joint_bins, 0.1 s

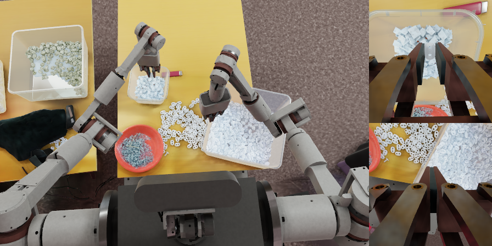R joints 149 -96 -122 -98 46 145 50, 339 -97 268, 0 0 -100, 21 -98 0, 0. L joints -130 -104 130 -65 -16 104 -36, 593 113 114, 0 0 -100, -13 -99 0, 14. Camera 4 3 1302, 30 -1 -95, -6 -100 -1

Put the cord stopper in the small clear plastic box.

128 128 128 128 128 128 128 1 128 128 128 130 128 126 128 27
